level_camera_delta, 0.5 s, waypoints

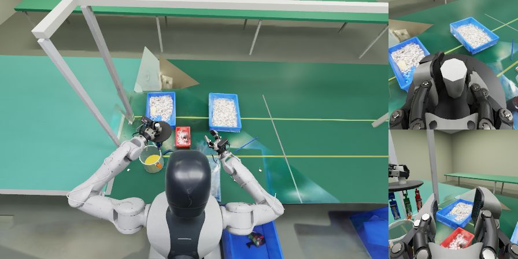R 113 944 588, -61 -38 69, 75 0 66, 54. L -197 928 634, 53 21 82, 84 0 -54, 26. Camera 1408, 2 84 55, 100 -2 0

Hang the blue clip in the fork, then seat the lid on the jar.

R500500500500500500501 L399569462500470500474
